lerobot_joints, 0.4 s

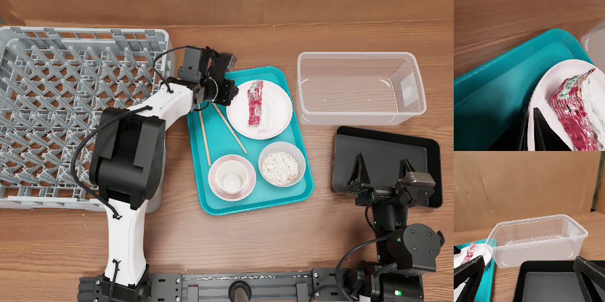R joints -8 1 0 -4 -4 7, 245 -284 187, 99 -10 -5, -11 -99 -11, 94. L joints -17 133 91 -10 28 -3, 514 13 33, 37 -61 -70, -49 -77 41, 10. Camera 71 36 790, 33 0 -95, -3 -100 -1
{"right_j1.pos": -7.7, "right_j2.pos": 0.9, "right_j3.pos": -0.5, "right_j4.pos": -3.8, "right_j5.pos": -4.0, "right_j6.pos": 7.5, "right_grip.pos": 100, "left_j1.pos": -16.7, "left_j2.pos": 133.0, "left_j3.pos": 90.8, "left_j4.pos": -10.0, "left_j5.pos": 27.7, "left_j6.pos": -2.5, "left_grip.pos": 11}

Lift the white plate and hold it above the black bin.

{"right_j1.pos": -7.7, "right_j2.pos": 0.9, "right_j3.pos": -0.5, "right_j4.pos": -3.8, "right_j5.pos": -4.0, "right_j6.pos": 7.5, "right_grip.pos": 100, "left_j1.pos": -16.7, "left_j2.pos": 133.1, "left_j3.pos": 89.1, "left_j4.pos": -10.4, "left_j5.pos": 26.7, "left_j6.pos": -2.4, "left_grip.pos": 0}
